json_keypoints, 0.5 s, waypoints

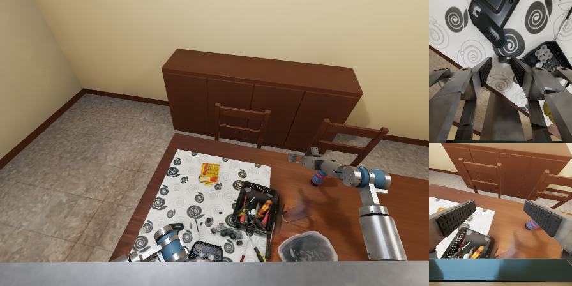R 636 -396 304, 75 0 -66, 1 -100 1, 93. L 260 148 43, 1 0 -100, 49 -87 0, 38. Base. Camera 54 -1 1040, 66 -1 -75, 0 -100 0
{"right": {"points": [546.0, -396.2, 383.2, 635.5, -339.9, 303.2, 636.2, -452.7, 304.1]}, "left": {"points": [259.5, 148.3, 163.0, 274.4, 122.9, 43.1, 245.9, 174.0, 43.0]}, "base": [0.0, 0.0, 0.000]}

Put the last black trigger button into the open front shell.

{"right": {"points": [546.0, -396.3, 383.2, 635.5, -339.6, 303.2, 636.1, -453.0, 304.0]}, "left": {"points": [260.4, 141.8, 145.2, 274.9, 114.8, 25.4, 247.8, 168.1, 25.0]}}
